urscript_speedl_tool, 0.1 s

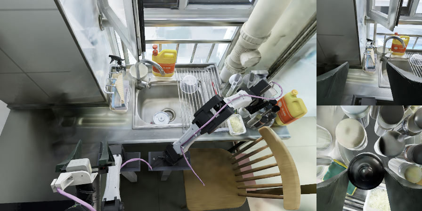R 535 856 470, 64 72 26, 37 0 -93, 62. L -182 502 150, -12 -18 98, 99 0 12, 70. Camera 962, 2 88 48, 100 -2 0

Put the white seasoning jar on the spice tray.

speedl(in_tool([0.006, -0.002, 0.004, 0.00, 0.00, 0.00]), a=5) # right
rq_move(192) # right
speedl(in_tool([0.000, 0.000, 0.000, 0.00, 0.00, 0.00]), a=5) # left
rq_move(47) # left
